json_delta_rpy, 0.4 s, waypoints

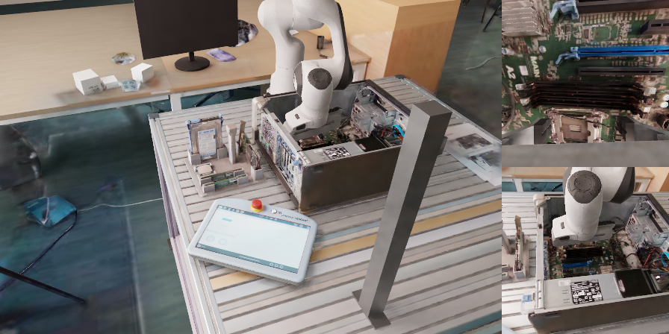R 339 178 57, -30 -10 -95, 64 -76 -12, 78. Camera 1487 402 812, -74 -28 -60, -36 93 0

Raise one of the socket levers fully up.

{"arm": {"position": {"x": -1.5, "y": 0.3, "z": 1.5}, "rotation": {"roll": -0.1, "pitch": 0.1, "yaw": -0.4}}}
